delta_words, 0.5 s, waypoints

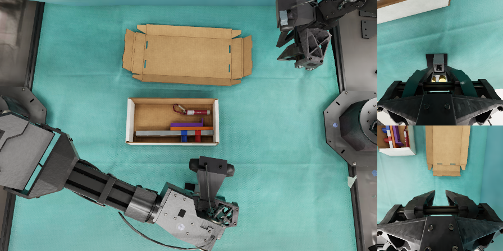R 239 574 302, -33 95 0, 2 0 100, 31. L 41 658 -58, 1 99 16, 99 2 -15, 28. Camera 684, 2 98 20, 100 -2 0

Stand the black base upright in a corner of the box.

R right 0 tipaway 0 open 1 L left 5 up 63 away 9 tipnear 1 cw 4 close 28
